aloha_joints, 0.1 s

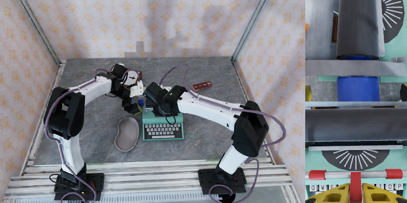R joints 50 95 75 -53 20 48, 273 -65 142, 43 -1 -90, -1 -100 0, 9. L joints -20 110 79 -39 36 60, 349 48 100, 1 -65 -76, -100 -1 0, 80. Camera -161 14 866, 56 -3 -83, -4 -100 1
[-0.354, 1.924, 1.372, -0.672, 0.631, 1.046, 0.86, 0.869, 1.651, 1.301, -0.923, 0.352, 0.833, 0.10]

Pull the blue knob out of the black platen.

[-0.354, 1.924, 1.372, -0.672, 0.631, 1.046, 0.86, 0.884, 1.667, 1.199, -0.902, 0.241, 0.865, 0.08]
